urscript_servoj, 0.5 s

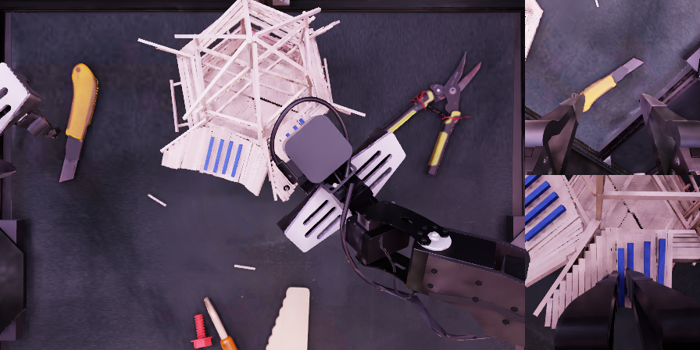R joints -12 0 23 -36 37 57, 180 -48 167, 46 44 -77, 69 -72 0, 2. L joints 46 -16 25 0 81 -85, 188 273 196, -1 -2 -100, -64 77 -1, 56. Camera 146 -8 698, 2 1 -100, -1 -100 -1
servoj([-0.2153, 0.0036, 0.4032, -0.6301, 0.6424, 0.9909]) # right
rq_move(245) # right
servoj([0.8072, -0.2802, 0.4400, 0.0051, 1.4092, -1.4913]) # left
rq_move(4) # left

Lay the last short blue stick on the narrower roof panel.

servoj([-0.2150, 0.0094, 0.4074, -0.6450, 0.6189, 1.0096]) # right
rq_move(250) # right
rq_move(1) # left
